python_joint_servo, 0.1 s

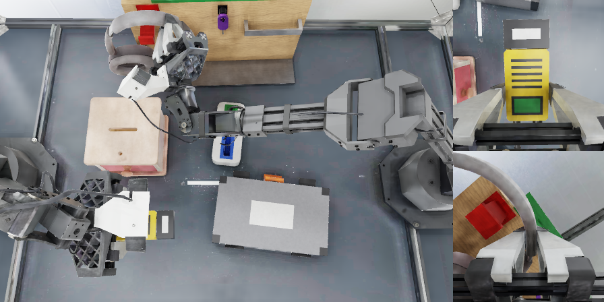R joints -9 43 -17 -108 74 66, 270 99 231, 96 25 14, 3 -58 82, 8. L joints -25 -15 28 12 60 -31, -110 154 194, 1 -34 -94, -100 -3 0, 46. Camera -163 -9 792, 30 -1 -96, 0 -100 1
right.servo_j([-0.157, 0.755, -0.289, -1.893, 1.294, 1.143])
right.gripper.move(0.008)
left.servo_j([-0.434, -0.270, 0.497, 0.218, 1.041, -0.550])
left.gripper.move(0.046)

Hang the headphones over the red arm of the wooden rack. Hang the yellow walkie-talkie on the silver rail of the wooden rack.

right.servo_j([-0.161, 0.796, -0.279, -1.901, 1.301, 1.167])
right.gripper.move(0.000)
left.gripper.move(0.031)
